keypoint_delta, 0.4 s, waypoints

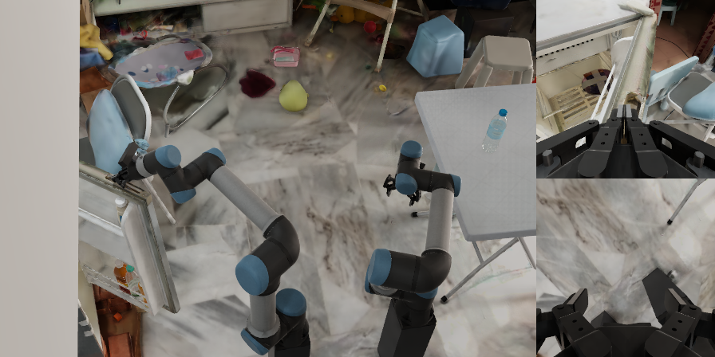R 514 2038 1617, 0 100 0, 85 0 -52, 85. L -524 1761 1491, -74 64 22, 28 0 96, 1. Camera 2800, 0 76 65, 100 0 0

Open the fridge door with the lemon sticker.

R500500500 L516504528503502502504501511
